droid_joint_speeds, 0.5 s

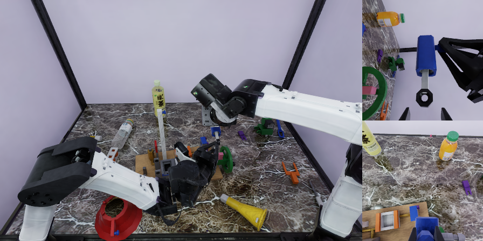R joints 56 100 95 -53 37 42, 330 -119 238, 72 -1 -69, 0 -100 1, 17. L joints -80 121 68 55 -49 -85, 223 -107 196, 86 -51 2, -4 -3 100, 34. Camera -171 -6 653, 76 1 -65, 0 -100 -1

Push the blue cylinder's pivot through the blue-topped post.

[0.00, 0.00, 0.00, 0.00, 0.00, 0.00, 0.97, 0.00, 0.00, 0.01, 0.00, 0.00, 0.00, 0.65]
